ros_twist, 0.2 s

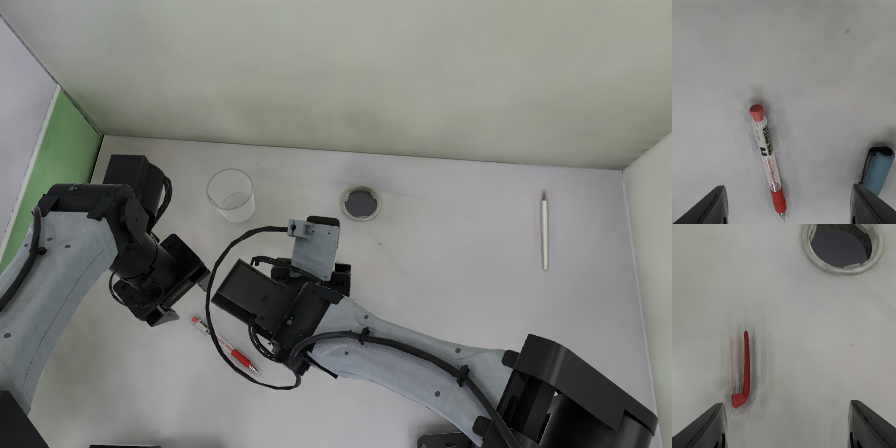R 269 -7 78, 63 -13 -76, -17 -98 3, 52. L 235 181 81, -14 -16 -98, 67 -74 3, 52. Camera 63 -19 765, 37 -2 -93, -7 -100 0

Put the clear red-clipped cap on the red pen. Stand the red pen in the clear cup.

right_twist: {linear: {x: 0.002, y: 0.038, z: -0.032}, angular: {x: 0.02, y: -0.06, z: -0.02}}
right_gripper: {position: 0.052}
left_twist: {linear: {x: -0.013, y: 0.003, z: -0.002}, angular: {x: -0.11, y: 0.11, z: 0.15}}
left_gripper: {position: 0.051}
